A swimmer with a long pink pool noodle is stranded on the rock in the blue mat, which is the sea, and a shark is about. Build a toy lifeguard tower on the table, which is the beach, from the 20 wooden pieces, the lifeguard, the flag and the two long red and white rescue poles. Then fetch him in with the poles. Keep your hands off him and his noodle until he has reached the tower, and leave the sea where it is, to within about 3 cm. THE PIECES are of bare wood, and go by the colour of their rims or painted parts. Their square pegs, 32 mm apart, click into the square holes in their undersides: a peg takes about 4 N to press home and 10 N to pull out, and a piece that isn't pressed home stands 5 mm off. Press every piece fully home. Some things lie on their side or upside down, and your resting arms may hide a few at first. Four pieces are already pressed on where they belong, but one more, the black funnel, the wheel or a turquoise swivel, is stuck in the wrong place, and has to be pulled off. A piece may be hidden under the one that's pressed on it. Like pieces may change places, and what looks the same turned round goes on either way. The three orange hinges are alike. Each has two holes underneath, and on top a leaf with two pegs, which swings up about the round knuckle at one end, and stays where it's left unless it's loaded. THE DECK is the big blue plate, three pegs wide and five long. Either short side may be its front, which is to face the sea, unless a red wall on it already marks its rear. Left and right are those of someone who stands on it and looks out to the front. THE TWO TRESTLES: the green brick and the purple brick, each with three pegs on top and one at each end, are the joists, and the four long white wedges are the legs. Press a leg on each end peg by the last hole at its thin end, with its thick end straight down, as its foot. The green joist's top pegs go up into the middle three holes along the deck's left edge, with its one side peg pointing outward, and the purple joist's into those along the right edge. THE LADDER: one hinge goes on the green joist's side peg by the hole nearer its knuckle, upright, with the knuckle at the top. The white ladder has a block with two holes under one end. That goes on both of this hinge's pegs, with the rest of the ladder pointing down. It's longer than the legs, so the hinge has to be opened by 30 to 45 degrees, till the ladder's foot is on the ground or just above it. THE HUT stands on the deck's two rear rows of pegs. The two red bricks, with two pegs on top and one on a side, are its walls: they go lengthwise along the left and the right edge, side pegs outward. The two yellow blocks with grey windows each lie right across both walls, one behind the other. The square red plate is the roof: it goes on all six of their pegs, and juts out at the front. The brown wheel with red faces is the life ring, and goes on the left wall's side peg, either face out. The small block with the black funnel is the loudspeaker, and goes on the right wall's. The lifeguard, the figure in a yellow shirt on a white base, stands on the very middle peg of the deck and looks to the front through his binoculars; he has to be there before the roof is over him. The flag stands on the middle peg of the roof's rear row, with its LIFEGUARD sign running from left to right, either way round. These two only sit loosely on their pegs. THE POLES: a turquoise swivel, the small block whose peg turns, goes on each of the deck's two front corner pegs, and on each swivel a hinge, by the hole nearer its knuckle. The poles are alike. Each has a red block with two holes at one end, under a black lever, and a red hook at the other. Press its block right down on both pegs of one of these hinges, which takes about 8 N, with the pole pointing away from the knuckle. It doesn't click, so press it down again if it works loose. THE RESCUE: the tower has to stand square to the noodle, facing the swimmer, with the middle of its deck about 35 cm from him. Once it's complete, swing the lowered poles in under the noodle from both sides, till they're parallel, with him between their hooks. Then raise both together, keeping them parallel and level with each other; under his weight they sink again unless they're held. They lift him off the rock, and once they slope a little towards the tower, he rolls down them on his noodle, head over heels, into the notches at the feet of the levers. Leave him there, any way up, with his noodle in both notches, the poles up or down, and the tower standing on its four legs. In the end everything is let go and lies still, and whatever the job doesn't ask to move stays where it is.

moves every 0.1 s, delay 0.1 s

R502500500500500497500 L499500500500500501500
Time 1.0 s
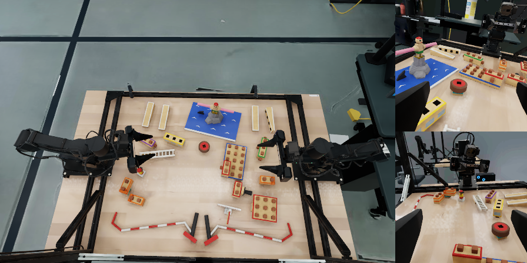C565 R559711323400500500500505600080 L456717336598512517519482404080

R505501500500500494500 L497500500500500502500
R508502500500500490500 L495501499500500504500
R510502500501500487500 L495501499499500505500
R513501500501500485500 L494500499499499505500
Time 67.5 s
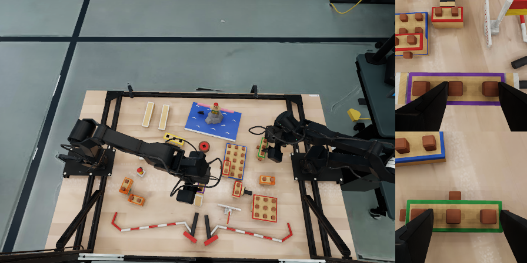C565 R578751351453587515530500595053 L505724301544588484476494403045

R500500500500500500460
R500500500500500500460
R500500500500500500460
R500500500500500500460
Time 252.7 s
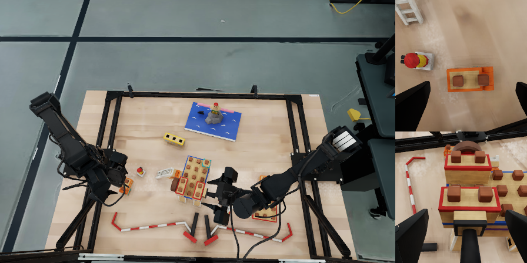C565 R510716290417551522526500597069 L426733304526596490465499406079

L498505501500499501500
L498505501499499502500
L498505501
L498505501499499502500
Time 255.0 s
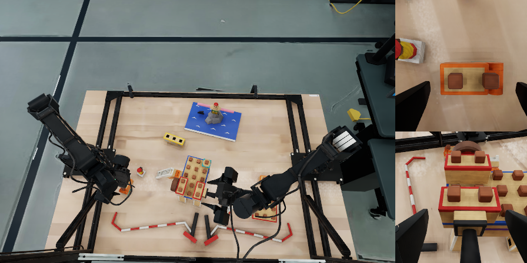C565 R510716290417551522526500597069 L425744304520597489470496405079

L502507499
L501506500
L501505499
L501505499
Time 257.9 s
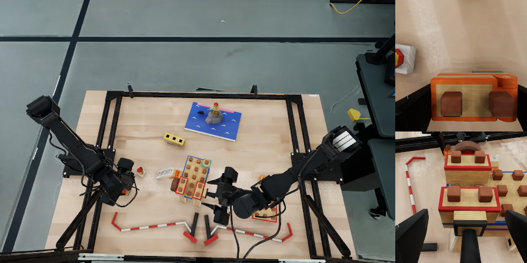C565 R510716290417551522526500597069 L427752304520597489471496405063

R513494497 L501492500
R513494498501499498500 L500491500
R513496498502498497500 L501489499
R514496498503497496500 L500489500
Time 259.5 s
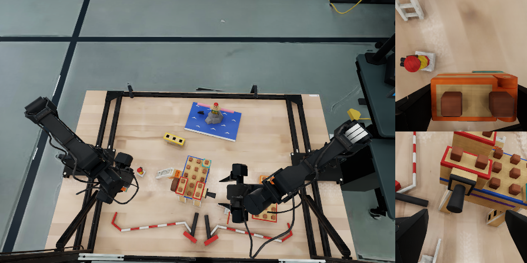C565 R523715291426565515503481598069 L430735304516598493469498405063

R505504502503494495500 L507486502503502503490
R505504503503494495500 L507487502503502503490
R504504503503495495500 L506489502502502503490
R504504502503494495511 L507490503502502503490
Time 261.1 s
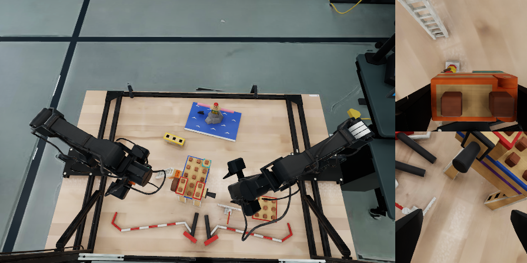C565 R531719295442582502466473590079 L444719307498600502461501408063

R506503501501492495500 L512492503499501502490
R505502502501494496500 L511493503
R506502502501494496500 L512494503
R507502502501493496500 L512493502499500501490
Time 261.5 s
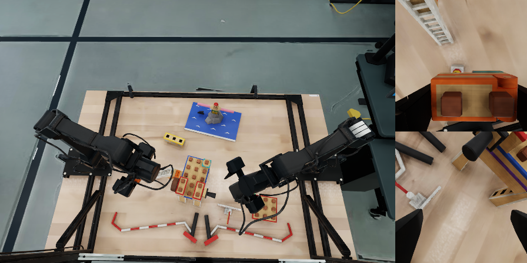C565 R534720296448585498456475586079 L449716308496600500460498408063

R507502502500493496500 L513493503
R507502502501493496500 L513493503
R506502502501493496500 L512494503
R507502502500493496500 L512495503499500500490
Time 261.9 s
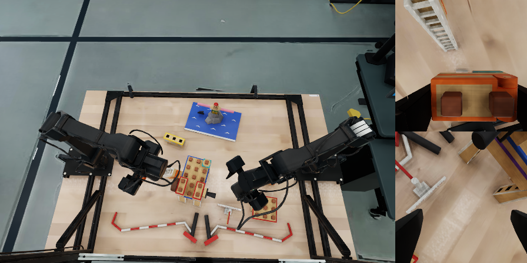C565 R537721297453588494446477581079 L455714309495600499461497408063

R507501503500493496500 L512495504
R508502503500493496500 L513494504499499499490
R508502503500493496500 L513494504
R507502502500493497500 L512495503499499499490
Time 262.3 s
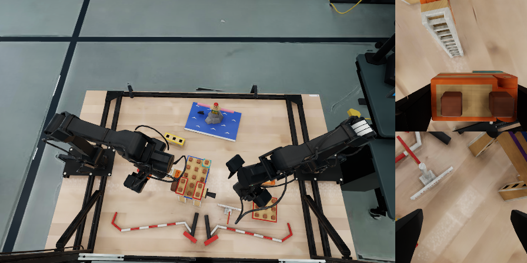C565 R539722298458590490438480576079 L459712310495600498461496408063

R508501503500493497500 L512495504
R509502504500493496500 L513495504499499499490
R509502504500492496500 L513495504498499498490
R509502503499492496500 L513495504
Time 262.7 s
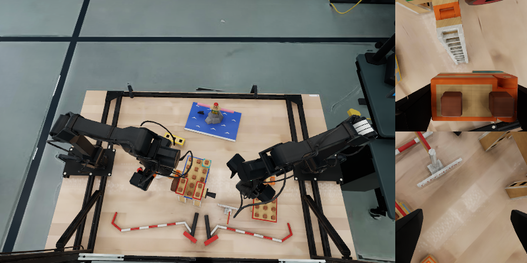C565 R542722300464592486430483570079 L465710312496600497462496407063

R508502503499493497500 L512495504499499498490
R508502504499494497500 L512495505499498498490
R509503505499493497500 L512495505499498498490
R510502505499492496500 L514495505499499497490
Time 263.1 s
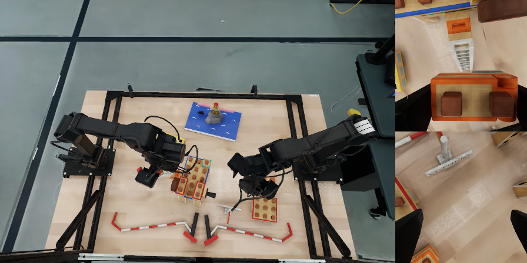C565 R545723301470594482423487563079 L469708313499600495464495407063

R510502504499492496500 L514495504499499497490
R508502504499493497500 L512495504
R509503505498493498500 L512496505499498498490
R510503506498493498500 L512495506499498497490
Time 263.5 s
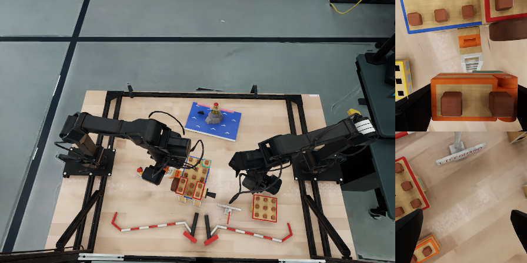C565 R549724303477594477416492554079 L475707315502600493466494406063

R511503506498492497500 L513495506499498497490
R512502506498492497500 L513494506499498497490
R510502506498493498500 L512496505500499497490
R510504507498494499500 L511496505500499497490
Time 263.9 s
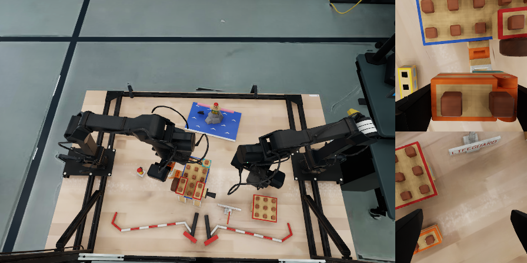C565 R553724306482594472411496546079 L480705317506599492468494405063

R510504508498493499500 L511497506500499497490
R511505509498493498500 L512496507499498497490
R512505509498493498500 L512497507499498497490
R512505508497493499500 L512496506499499497490
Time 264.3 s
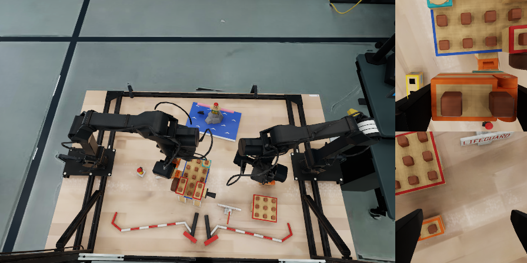C565 R557726309486594468407499538079 L484704319510599491470495405063

R508504506498495499500 L508497504
R507504506499496499500 L506498504500499499490
R509506508499496500500 L506499505500499499490
R511508509498496500500 L508499506500498498490
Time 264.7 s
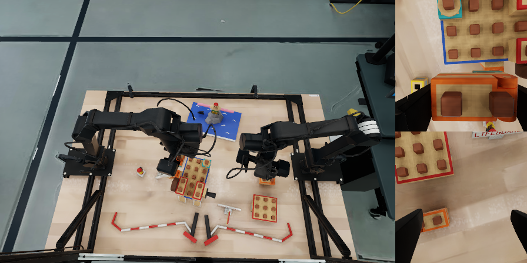C565 R560728312490593465405501531079 L487703321512599491471495405063

R510507509498496500500 L508498505
R510507508498496499500 L508498505500499498490
R510507508498495500500 L507498505500499497490
R510507508499495500500 L507499505
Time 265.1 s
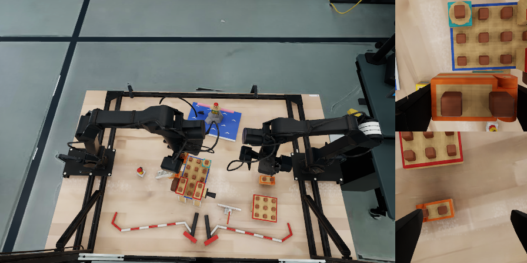C565 R564730315492592462403502526079 L491703323515598491472495404063

R509506508499496500500 L507499505500499498490
R509507506498497500500 L506501505
R510508505497496501500 L505502505500499498490
R511509504498496501500 L505503504
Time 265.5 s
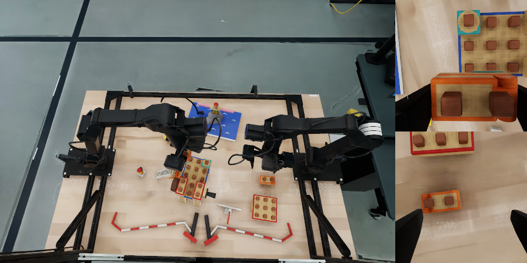C565 R568733318494591459402503520079 L493703325517598491474496404063

R511509504498496501500 L505503504
R511510504498496500500 L506502504499500498490
R510509504497497501500 L505502504
R509508504498497501500 L504503504500499499490
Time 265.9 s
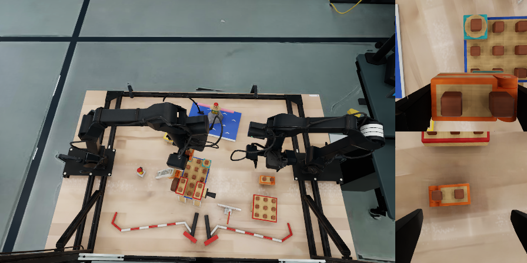C565 R572737320495590456401502515079 L495705327519598490474495404063

R509507504498497501500 L504502504
R507505503 L504501503500499499490
R505506501 L502502502
R503507498499499500500 L500503501
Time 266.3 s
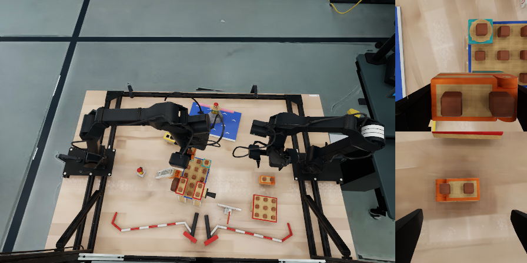C565 R575739321496589454401501511079 L497706328520597490475495403063

R502507498 L500504501
R502506497 L500503501
R503506498499499500500 L500503501
R502505498 L500503501
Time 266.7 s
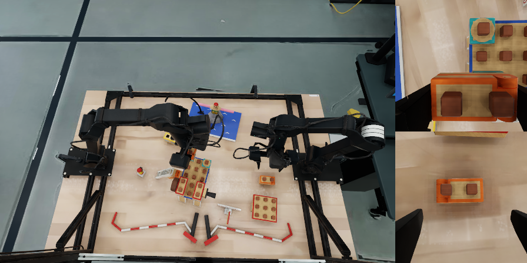C565 R576742321496588454401501511079 L497707328520597490475496403063

R502505499 L500502501
R502505498499499501500 L500502501
R502504498 L500502500
R502504498 L500502500
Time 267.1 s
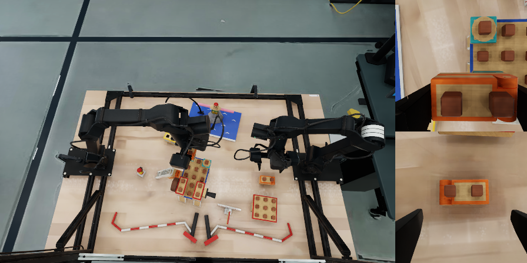C565 R577744320496588452400501510079 L497709328520597490475496403063

R502505498 L500502501
R501505499 L500502501
R502504499 L500502500
R502504498499499500500 L500501500
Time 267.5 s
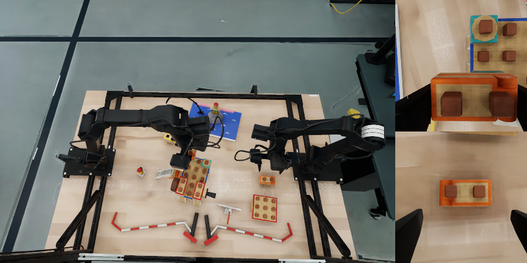C565 R577745320495588452400500509079 L497710328520597490475496403063

R502505498 L500501500
R501503499 L500501501
hold
hold
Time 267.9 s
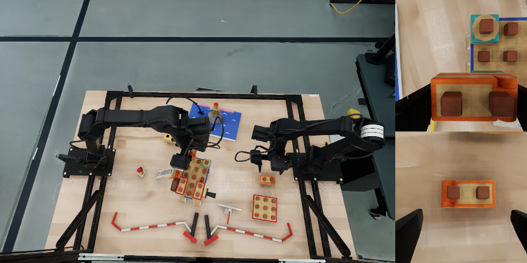C565 R578747319496587452400500509079 L497711328520597490475496403063

hold
hold
R500506497 L499501500
R500511494 L499503500
R500511493 L499502500
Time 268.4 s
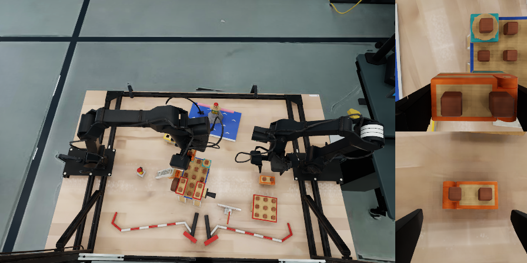C565 R578748318496587451400500508079 L497711328521597490475496403063

R499511493 L499502501
R499512493 L500502500
R500512493 L500504501
R499512493 L500503501
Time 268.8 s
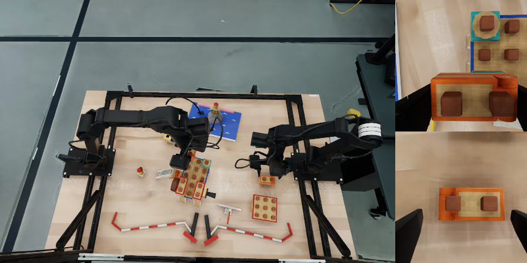C565 R578753315496587452400500508079 L497712328521597490475496403063

R499511493 L500504500
R499509494
R499508495 L500503500
R499508496 L500503500
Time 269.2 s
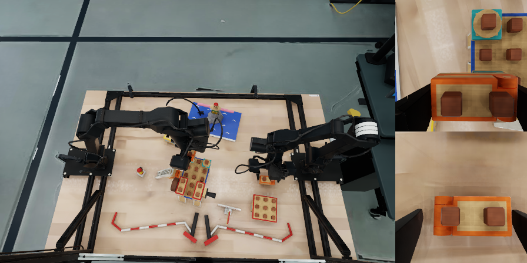C565 R578757313496587452400500508079 L496713328521597490475496403063

R500506497 L500503500
R500502498500500501460 L500503500
R500500500500501501460 L500504500
R499499500500500501460 L500504500
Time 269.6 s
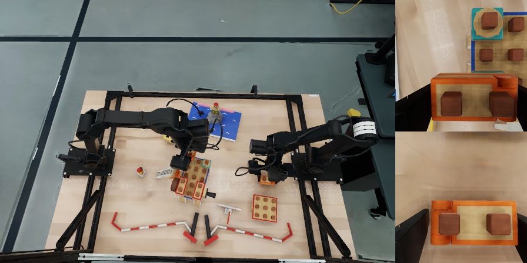C565 R578759312496587452400500508065 L497714328521597490475496403063

R500500500500500500460 L500505500
R499500500500500500460 L499506500
R499500500500500500460 L499507500
L499506500501500501490
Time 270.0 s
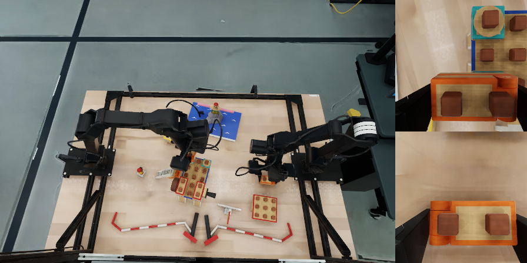C565 R578759312496587452400500509063 L497716328521597490475496403063

L498505500501500502490
L498507501500500503490
L497507501500500503490
L498507501
